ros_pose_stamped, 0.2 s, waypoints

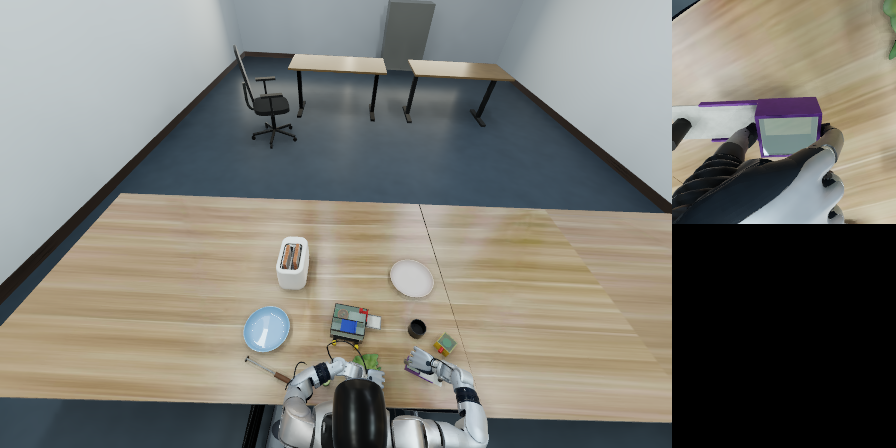R 230 -262 68, 16 -9 -98, 42 91 -1, 52, tips 11 67 137, 12 135 135, -5 80 89, -20 82 88, -33 86 82. L 153 -97 13, 0 6 -100, -15 -99 -6, 52, tips -8 67 135, -10 135 132, 7 81 87, 20 83 85, 34 87 79. Camera -50 65 1147, 68 1 -74, 6 -100 3
right_pose: {position: {x: 0.2299, y: -0.2623, z: 0.0683}, orientation: {x: 0.214, y: 0.973, z: -0.025, w: 0.087}}
right_gripper: {position: 0.0525}
right_thumb: {thumb_x: 0.0109, thumb_y: 0.0666, thumb_z: 0.1370}
right_index: {index_x: 0.0120, index_y: 0.1347, index_z: 0.1349}
right_middle: {middle_x: -0.0053, middle_y: 0.0795, middle_z: 0.0892}
right_ring: {ring_x: -0.0197, ring_y: 0.0819, ring_z: 0.0876}
right_little: {little_x: -0.0334, little_y: 0.0856, little_z: 0.0819}
left_pose: {position: {x: 0.1531, y: -0.0969, z: 0.0134}, orientation: {x: -0.997, y: 0.075, z: 0.002, w: 0.030}}
left_gripper: {position: 0.0525}
left_thumb: {thumb_x: -0.0082, thumb_y: 0.0669, thumb_z: 0.1352}
left_index: {index_x: -0.0102, index_y: 0.1354, index_z: 0.1321}
left_middle: {middle_x: 0.0068, middle_y: 0.0810, middle_z: 0.0870}
left_ring: {ring_x: 0.0202, ring_y: 0.0827, ring_z: 0.0848}
left_little: {little_x: 0.0341, little_y: 0.0872, little_z: 0.0787}

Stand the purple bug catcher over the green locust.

right_pose: {position: {x: 0.2298, y: -0.2625, z: 0.0681}, orientation: {x: 0.213, y: 0.973, z: -0.025, w: 0.088}}
right_gripper: {position: 0.0354}
right_thumb: {thumb_x: 0.0112, thumb_y: 0.0661, thumb_z: 0.1371}
right_index: {index_x: 0.0118, index_y: 0.1341, index_z: 0.1350}
left_pose: {position: {x: 0.1520, y: -0.0980, z: 0.0131}, orientation: {x: -0.997, y: 0.075, z: 0.001, w: 0.027}}
left_gripper: {position: 0.0443}
left_thumb: {thumb_x: -0.0074, thumb_y: 0.0692, thumb_z: 0.1348}
left_index: {index_x: -0.0096, index_y: 0.1335, index_z: 0.1323}
